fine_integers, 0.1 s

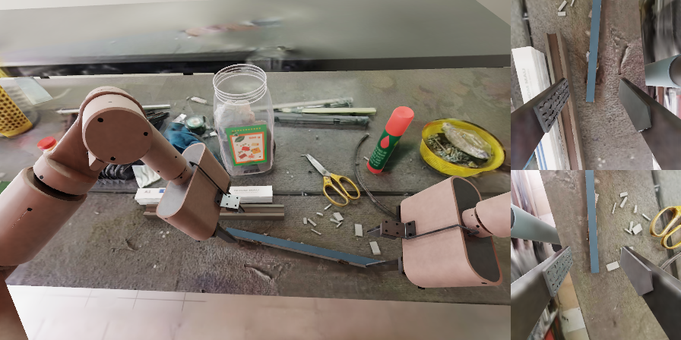R 409 -287 95, 10 34 -94, 97 -26 1, 63. L 460 4 91, -6 -36 -93, -99 13 1, 63. Camera 254 -78 573, 59 7 -80, 4 -100 -5
40907,-28671,9474,-22983,-17619,-4271,6290,45954,354,9072,18694,-21243,3413,6280

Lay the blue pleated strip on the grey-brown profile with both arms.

40708,-27985,8926,-22220,-18196,-4299,6164,46140,-1397,8929,17811,-21865,3465,6207
